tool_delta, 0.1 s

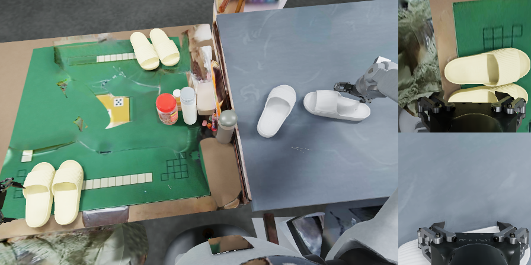R 629 900 562, 20 92 33, 88 -2 -47, 102. L -619 881 116, 13 99 0, -3 0 100, 102. Camera 1026, 0 92 40, 100 0 0

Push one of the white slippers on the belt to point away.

R481505494495499518500
